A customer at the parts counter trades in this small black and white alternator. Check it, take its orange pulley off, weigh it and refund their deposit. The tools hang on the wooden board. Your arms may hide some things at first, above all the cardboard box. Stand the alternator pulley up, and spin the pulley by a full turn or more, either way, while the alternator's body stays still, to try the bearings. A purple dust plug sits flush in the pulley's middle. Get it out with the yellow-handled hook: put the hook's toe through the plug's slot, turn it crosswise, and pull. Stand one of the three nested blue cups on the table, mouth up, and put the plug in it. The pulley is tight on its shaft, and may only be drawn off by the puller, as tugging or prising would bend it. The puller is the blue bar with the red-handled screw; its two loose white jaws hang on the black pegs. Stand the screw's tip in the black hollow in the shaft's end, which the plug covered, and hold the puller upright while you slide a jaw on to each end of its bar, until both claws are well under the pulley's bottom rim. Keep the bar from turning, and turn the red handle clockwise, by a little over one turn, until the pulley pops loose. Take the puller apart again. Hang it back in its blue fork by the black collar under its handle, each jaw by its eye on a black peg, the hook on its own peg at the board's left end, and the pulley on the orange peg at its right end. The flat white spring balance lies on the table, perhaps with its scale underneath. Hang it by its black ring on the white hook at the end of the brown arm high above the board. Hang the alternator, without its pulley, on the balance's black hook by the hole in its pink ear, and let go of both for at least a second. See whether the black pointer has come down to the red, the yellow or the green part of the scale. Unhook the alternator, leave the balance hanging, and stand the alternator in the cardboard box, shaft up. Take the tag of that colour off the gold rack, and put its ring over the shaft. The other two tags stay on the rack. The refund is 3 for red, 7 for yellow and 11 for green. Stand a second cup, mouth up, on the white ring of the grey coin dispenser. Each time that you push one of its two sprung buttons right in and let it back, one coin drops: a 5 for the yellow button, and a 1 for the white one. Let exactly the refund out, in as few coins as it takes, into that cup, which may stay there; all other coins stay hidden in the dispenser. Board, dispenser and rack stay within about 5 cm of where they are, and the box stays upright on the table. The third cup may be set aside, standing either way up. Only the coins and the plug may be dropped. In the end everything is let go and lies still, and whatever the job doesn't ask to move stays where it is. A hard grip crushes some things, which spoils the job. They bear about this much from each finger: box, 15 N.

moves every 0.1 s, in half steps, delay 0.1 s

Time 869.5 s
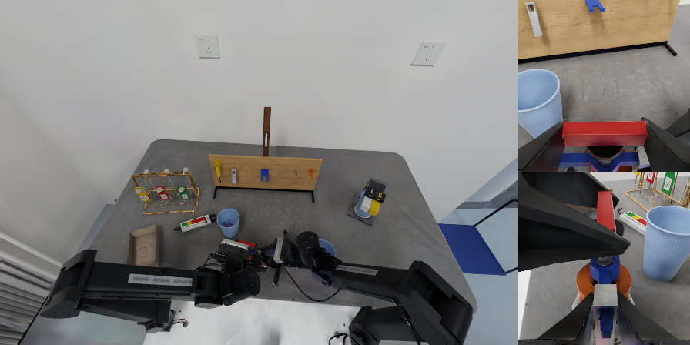C549 R494682325409536522524502597016 L488670330521540589597500477058

R482500505
R490500503
hold
hold
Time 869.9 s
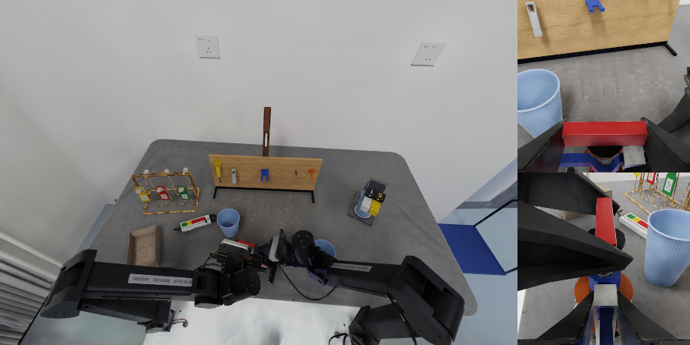C549 R492682326409536522524502597016 L488670330521540589597501477058

hold
hold
L500500500500498500526
L500500500500498500526
L500494502502498500518
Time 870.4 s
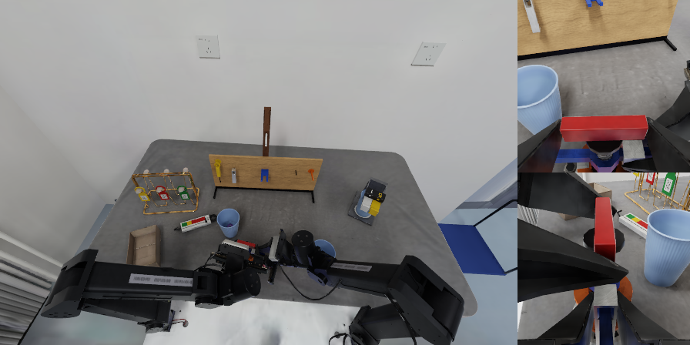C549 R492682326409536522524502597016 L488672330521542588597501476064

L500484506506496496500
L500484506506496496500
L500486506504496496500
L500492504
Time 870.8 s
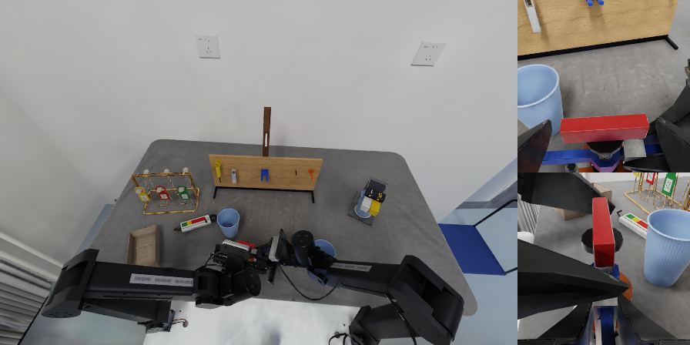C549 R492682326409536522524502597016 L488672330521542588597502476082

L495468488
L491442474
L479444513496494502500
L465466560490488507500
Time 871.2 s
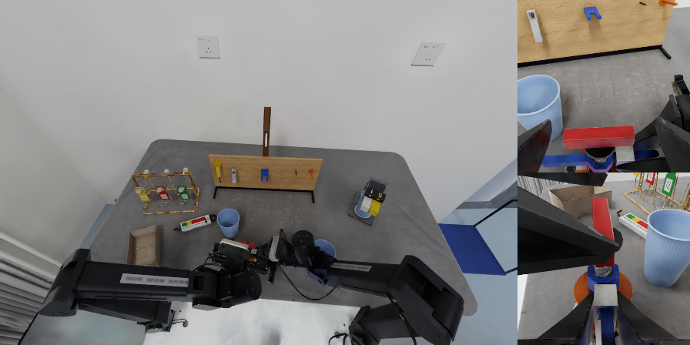C549 R492682326409536522524502597016 L488664328521541589597500477082

L465496602486488507500
L472514622484490505500
L477520633488494503460
L481518637492498500460
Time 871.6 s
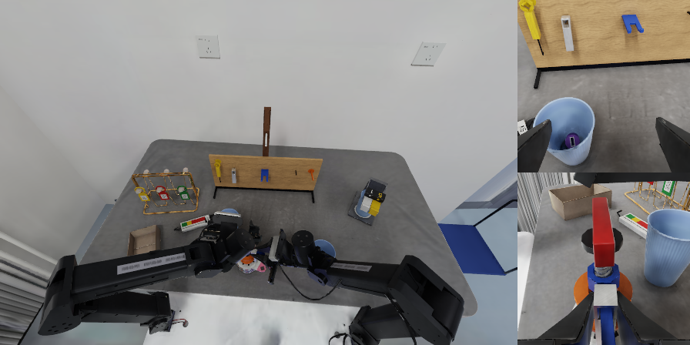C549 R492682326409536522524502597016 L479663349508548587600500490076

L483514639498500498470
L483514639502500498489
L483512633506500500500
L485510627510500499500
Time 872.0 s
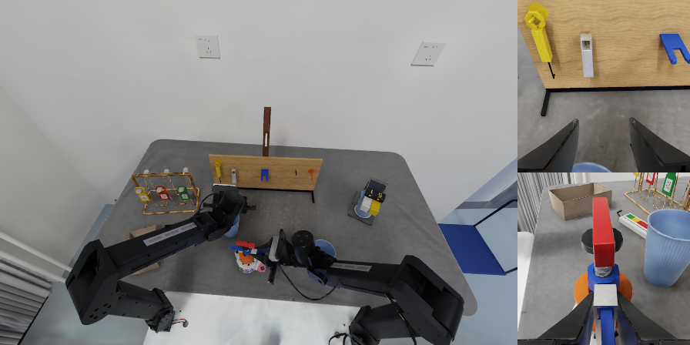C549 R492682326409536522524502597016 L473666376503550587600500496040

L489506605510502499500
L493504587510502501500
L499502558508502502500
L502502538506504502500
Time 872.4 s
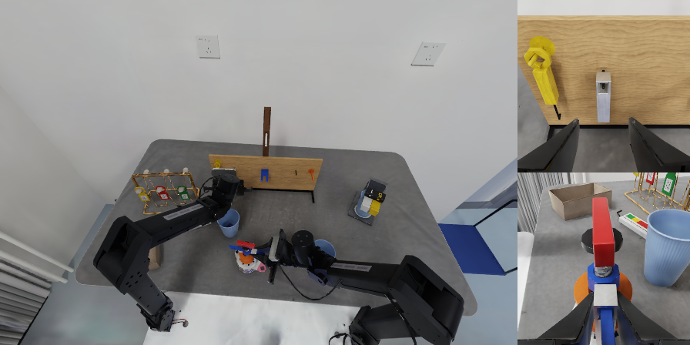C549 R492682326409536522524502597016 L469668395501545589600501499039

L505502518
L506500508
L506502504
L506502502
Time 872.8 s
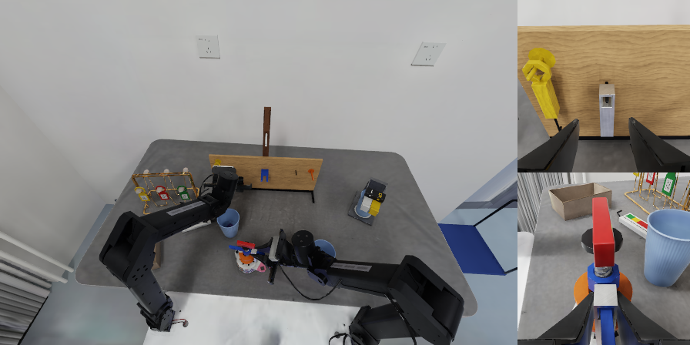C549 R492682326409536522524502597016 L469668398500543590600502499039

L506502502
L506502502
L504502502
hold
hold
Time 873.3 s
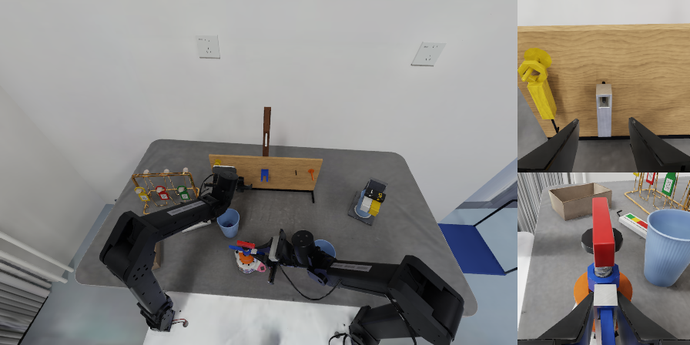C549 R492682326409536522524502597016 L470668398502543590600501497039

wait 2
L501510522
L502520544
L501526548
L500520542
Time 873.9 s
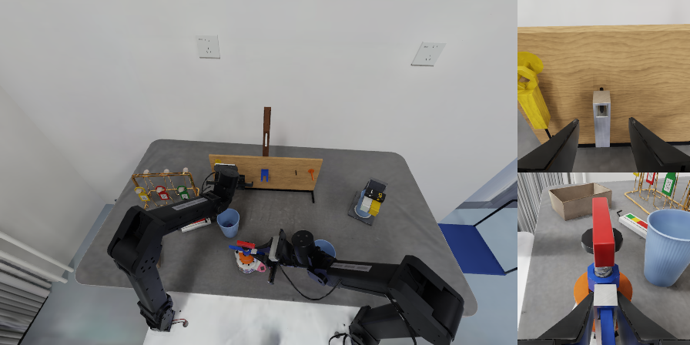C549 R492682326409536522524502597016 L470671403502543590600501497039

L504514536
L504514532
L501510518502500500461
L500504506500500500461
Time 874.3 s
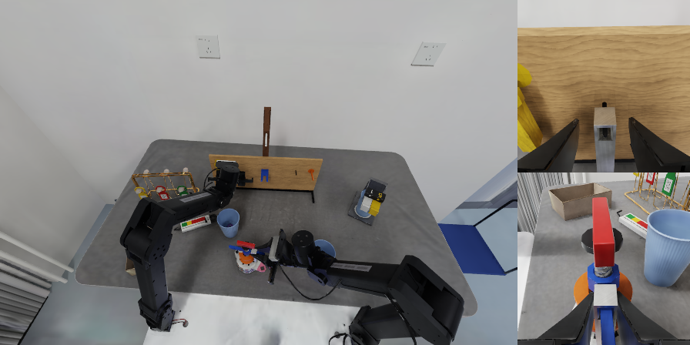C549 R492682326409536522524502597016 L470674409502543590600501497039

L502500500500500500476
L500502500500500500486
L500502500500500500486
L500502500500500500486
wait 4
L499494482
L498486466
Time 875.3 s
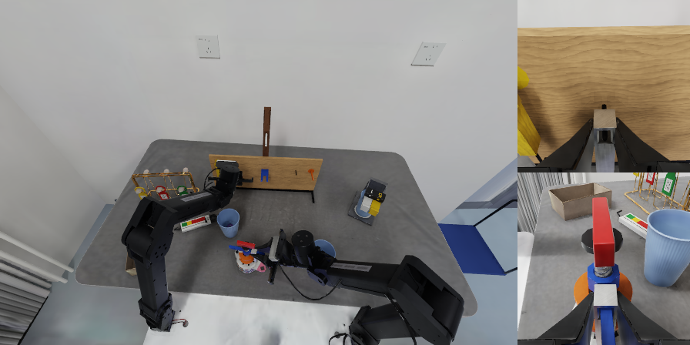C549 R492682326409536522524502597016 L470674410502542591600501497016

L499484448
L497486440
L489492435487512517490
L482496431474526533490
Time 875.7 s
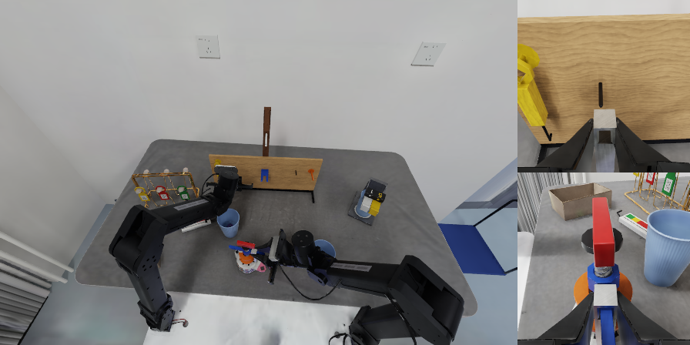C549 R492682326409536522524502597016 L470672400504544590600503495016

L483500435462542546490
L481508441457552550490
L483508441452560549490
L485506437452562545490
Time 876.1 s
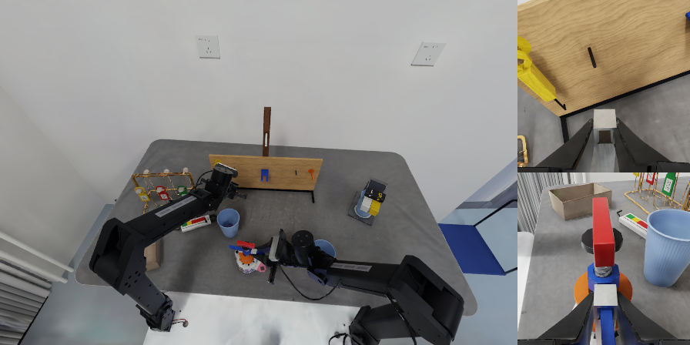C549 R492682326409536522524502597016 L467672390511564576591524467016

L486504431452568535490
L488502427451572529490
L488504421451574517490
L490502416450576509490
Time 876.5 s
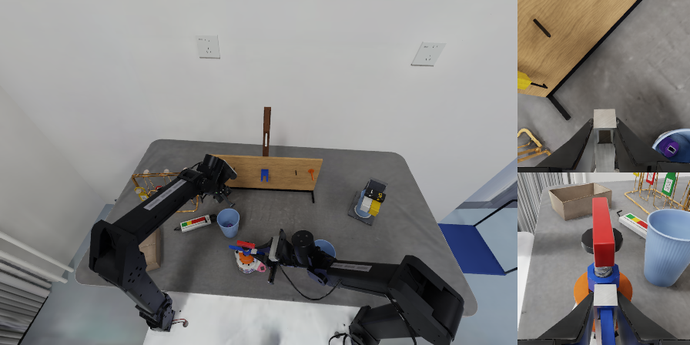C549 R492682326409536522524502597016 L465672378522585548564525427016

L493500410454578494490
L495498408455578484490
L499496402458574466490
L501496400462570454490
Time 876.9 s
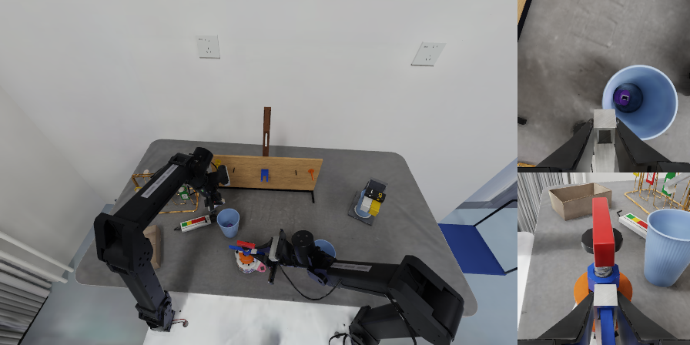C549 R492682326409536522524502597016 L462671364539592510524500403016

L505496400473562439490
L507498400480554429490
L511506403492536418490
L511512407499522414490
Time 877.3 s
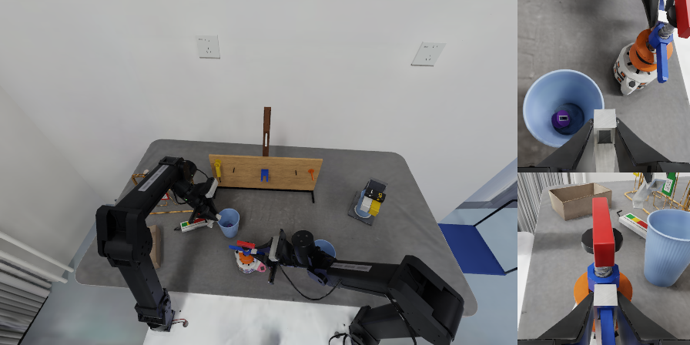C549 R492682326409536522524502597016 L461673347567571478485484402016

L516522417512504415490
L520530425520490417490
L536528452517488445490
L547522478513492471490
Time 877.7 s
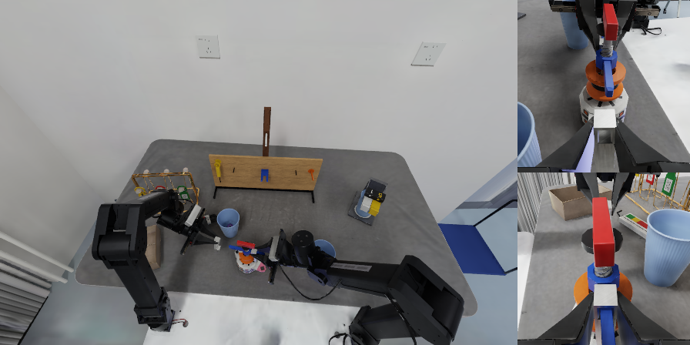C549 R492682326409536522524502597016 L463681331592534478478499403016

L536504494505496488490
L514494499496496494490
L504488498492496496490
L502488496492496496490
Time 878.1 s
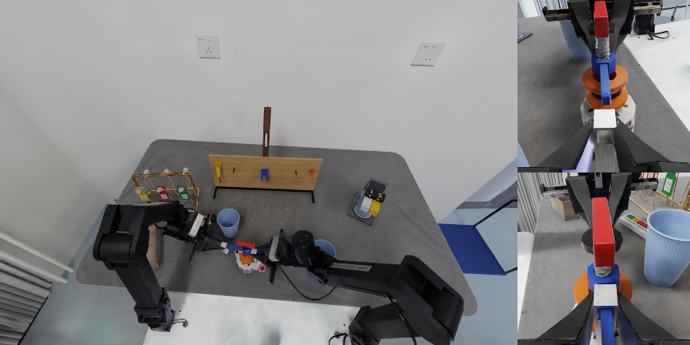C549 R492682326409536522524502597016 L467684329594528481478508403016

L502488496492496496490
L502488496492496496490
L502490496492498496490
L502494496
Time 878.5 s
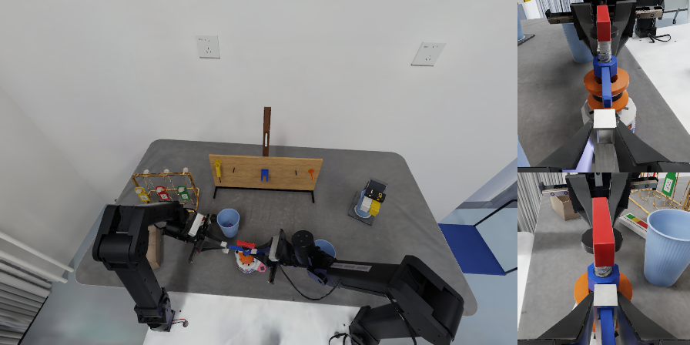C549 R492682326409536522524502597016 L468683330595527482480507402016

L500496498
hold
hold
hold
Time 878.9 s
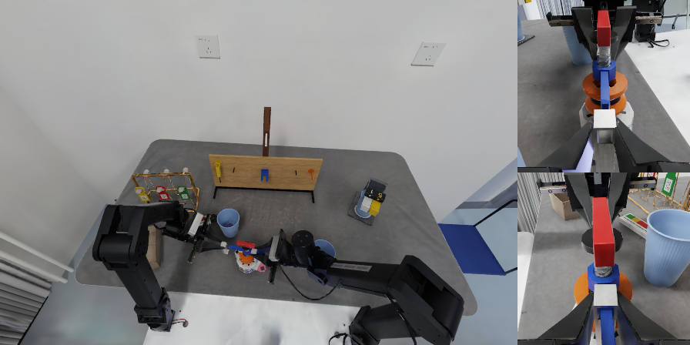C549 R492682326409536522524502597016 L468682329595526482480504402016

hold
L506500498
L510498495498500500490
L508498498
hold
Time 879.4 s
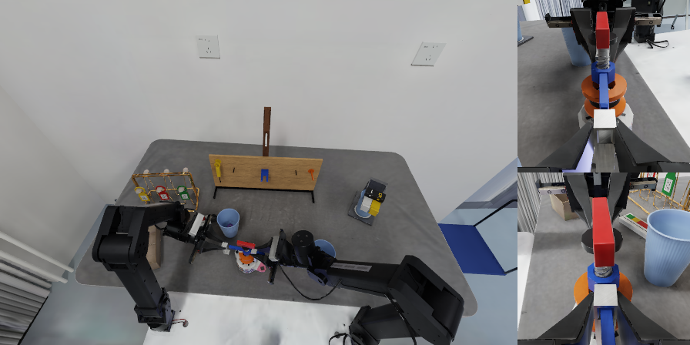C549 R492682326409536522524502597016 L469682329595526482480504402016

L506500500
L510500497
L512500497
L510500499
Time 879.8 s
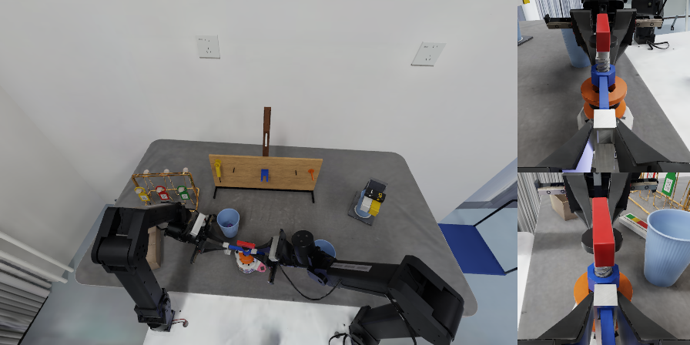C549 R492682326409536522524502597016 L470682328595526481480503402016

L510500499
L512500499
L508500500
hold
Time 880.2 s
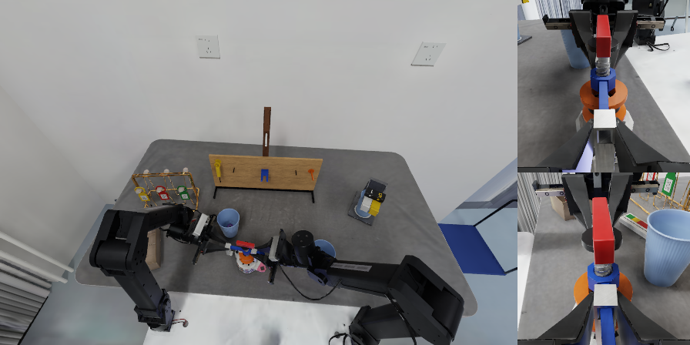C549 R492682326409536522524502597016 L472682328595526481480502402016

hold
hold
L510498499502498502490
L518496497500496504490
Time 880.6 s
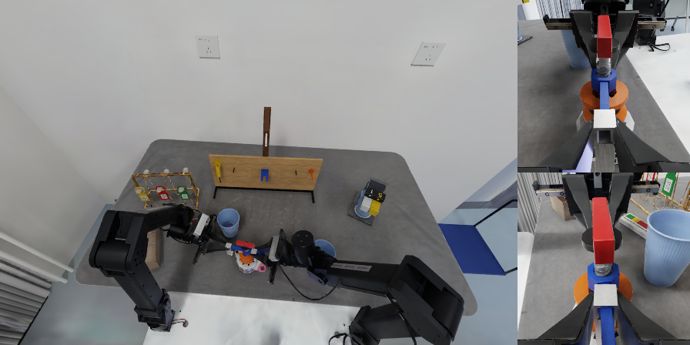C549 R492682326409536522524502597016 L472682328595526482480503402016

L526498499
L530500498
L530500498
L528500499
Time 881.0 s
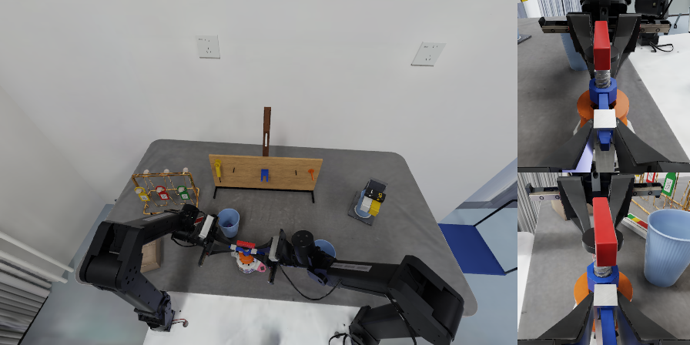C549 R492682326409536522524502597016 L477682326595528483481502402016

L522500501
L520500501
L512500503
L504500504
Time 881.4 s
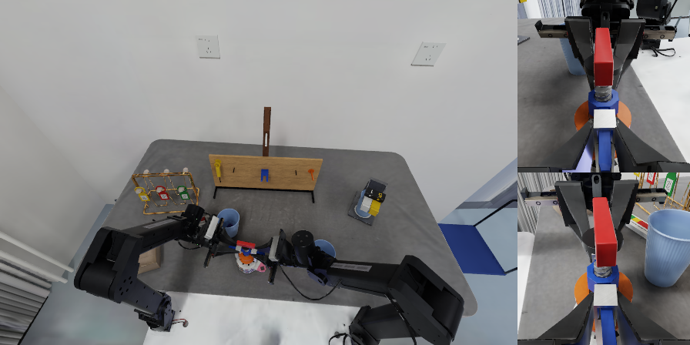C549 R492682326409536522524502597016 L481681326595527483482501402016

hold
hold
hold
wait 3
R500500502500502500521
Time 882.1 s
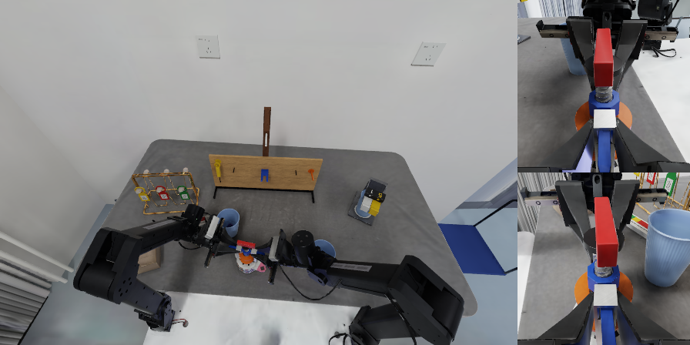C549 R492682326409536522524502597016 L481681326595527483482500402016

R500500502500502500521
R500500500500500500517
hold
hold
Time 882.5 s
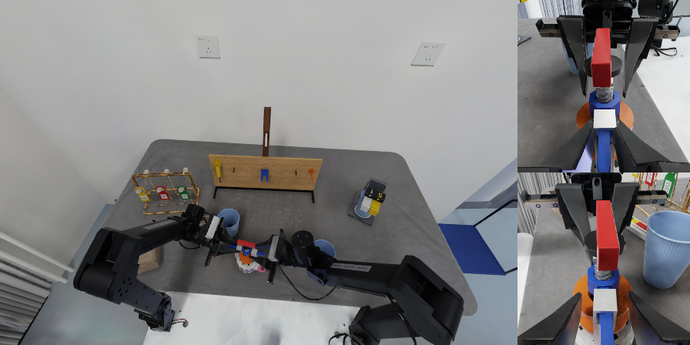C549 R492682326409536523525501597036 L481682326595528483482502402016

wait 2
R524488491
R547472485
R545458486515490479534
R531458488528480456534
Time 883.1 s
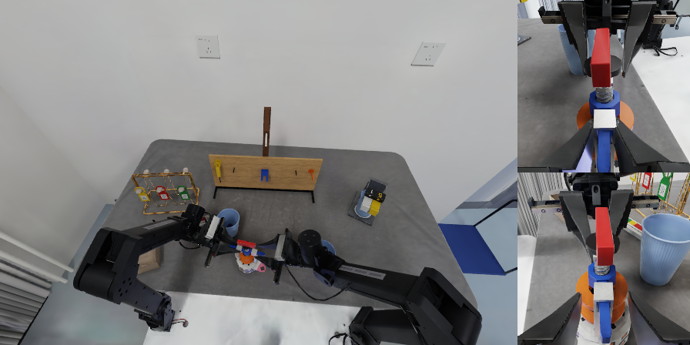C549 R496677325410536523525500597043 L481682326595528483482502402016

R506464494541466436521
R490476499546456421500
R484480499548446417500
R486480499546438417500
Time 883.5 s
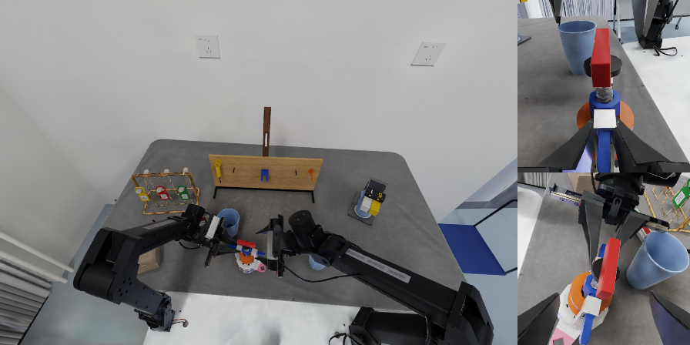C549 R494666326423562517498471596070 L481682326595528483482502402016

R490486501542430422500
R492490500538426424500
R494498498530420426500
R496504496526418429500
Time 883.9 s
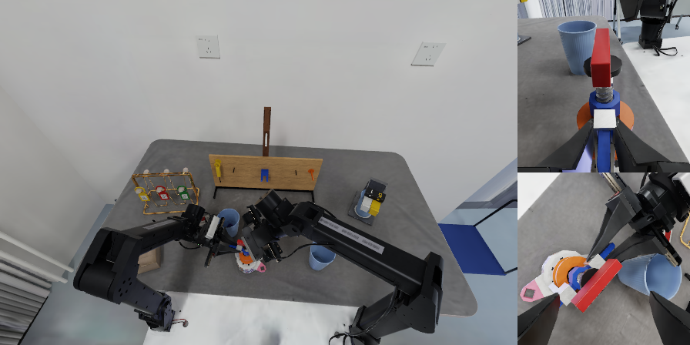C549 R488660328452587510444461573070 L481682326595528483482502402016

R498520496520414431500
R498528498517410433500
R506524496508442456500
R514514493501472476500
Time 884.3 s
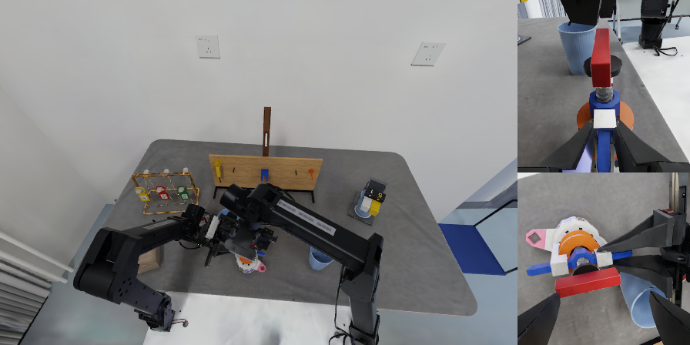C549 R483662328484598507406483529070 L481682326595528483482502402016

R514502495500492492500
R508504496
R508506498
R506502498
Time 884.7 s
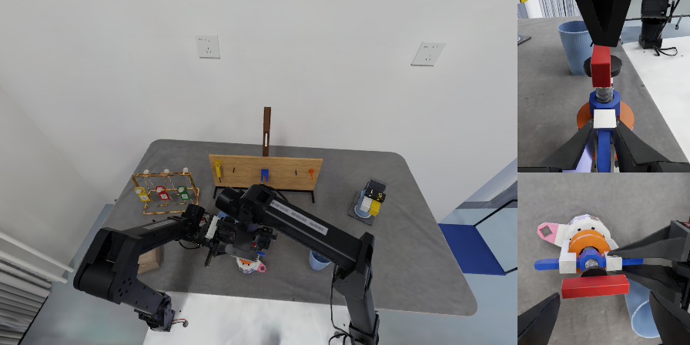C549 R484663328489599507403488522070 L481682326595528483482502402016

R504502498
R504502498
hold
hold
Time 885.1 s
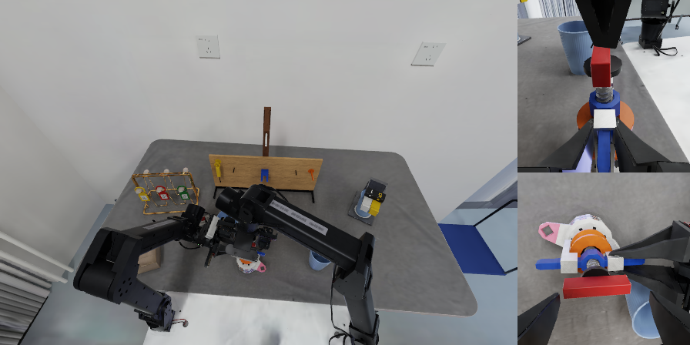C549 R484663327490599507403489522070 L481682326595528483482502402016

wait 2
R502512500496502492500
R504524500491502486500
R504538502487504481500
R504540502485506481500
R504526500489504487477
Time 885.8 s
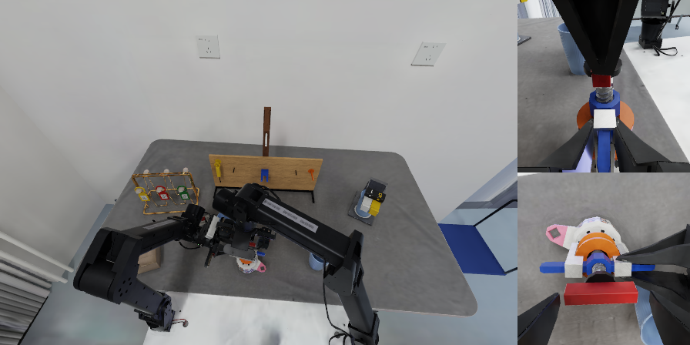C549 R484666328496600503403496522070 L481682326595528483482502402016

R504512496496502494477
R500504496498502498487
R500504496498502500490
R500504498498502500490
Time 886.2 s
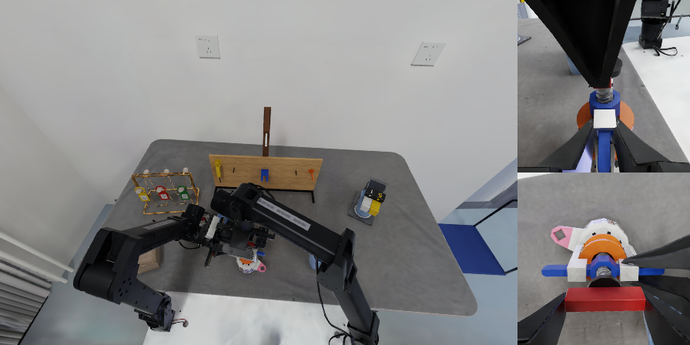C549 R485669328502600500403502523058 L481682326595528483482502402016

R500504498498502500490
R498502496
R498502496
hold
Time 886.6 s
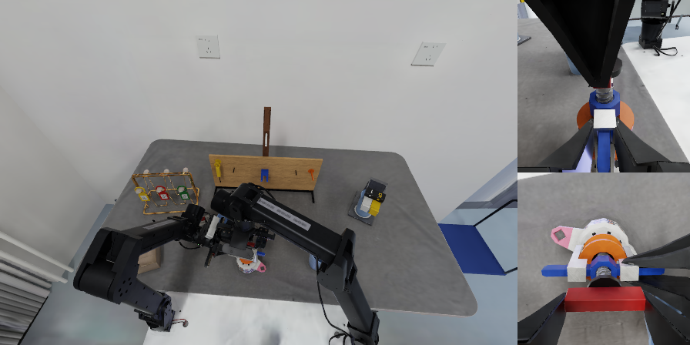C549 R485669328502600500403502524058 L481682326595528483482502402016

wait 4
R500502498498544500490
R500502496496590500490
R498502496498618502490
R498502496498626502490
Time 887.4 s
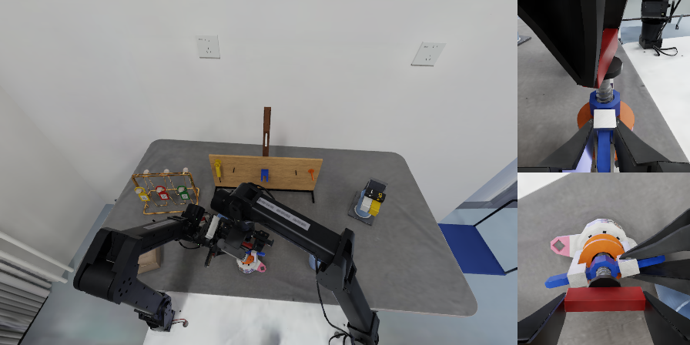C549 R485669328502600499416502555058 L481681326595528483482502402016

R496502498498628502490 L500500500
R494502498498628504490 L500500500
R492502498500628504490
R492502500500628504490 L500500500
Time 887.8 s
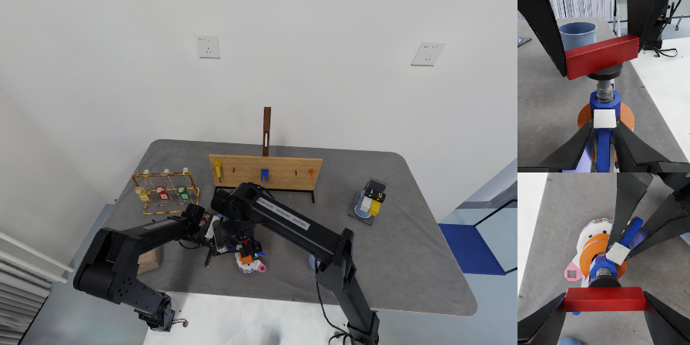C549 R487669328501600498479502598058 L481681326595527483482502402016

R492502500500628504490
R492502502500628504490 L500500500
R492502506502628504490
R492502506502628502490 L500500500
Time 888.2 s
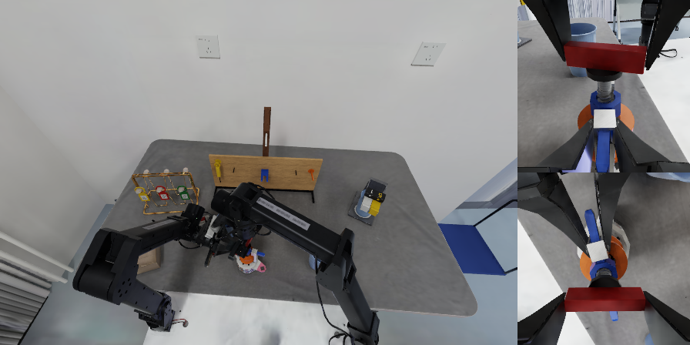C549 R487669327499600498554502584058 L481681326595527483482502402016

R492502508502628502490
R494502508502628502490
R494502508504630502490 L500500500
R495502510504632500490 L500500500
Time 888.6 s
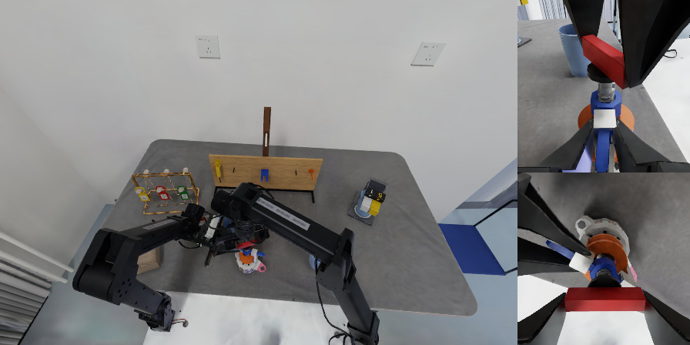C549 R487669326498600499597502522058 L481680326595527483482502402016

R497500512504632500490 L500500500
R499500512504630500490 L500498500
R499502512504632500490
R501502512504632500490
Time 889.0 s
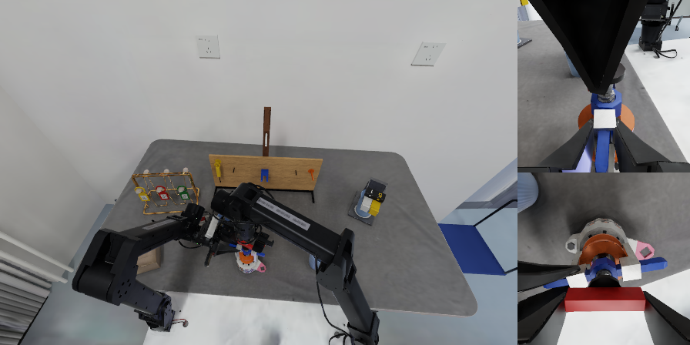C549 R486669326498600500585501447058 L481680326595527483482502402016

R503502512504632498490
R503502512504630498490 L500498500
R505502510504630496490
R504502508502630496490
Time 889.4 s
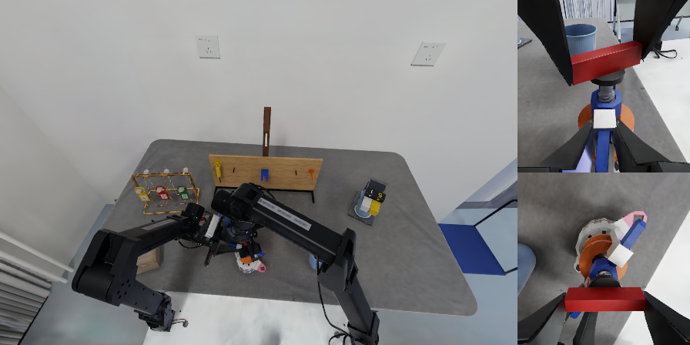C549 R485669326499600501521501402058 L481680326595527483482502402016

R506502508502584496490
R508502508504538496490 L500498500
R506502506504512496490
R506502506504504496490
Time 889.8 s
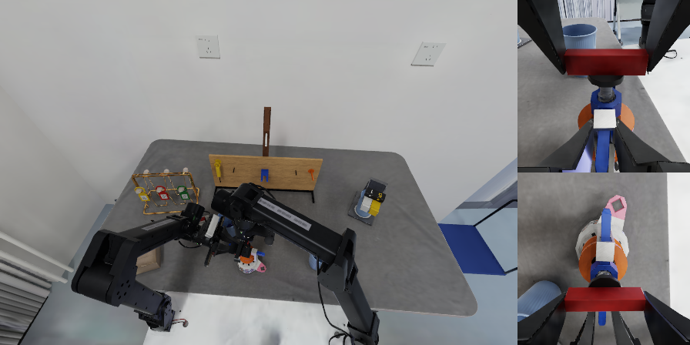C549 R485669326500600501476501403058 L481680326595528483482502402016

R508502506
R508502506
R506502506
R506502504
R506500504
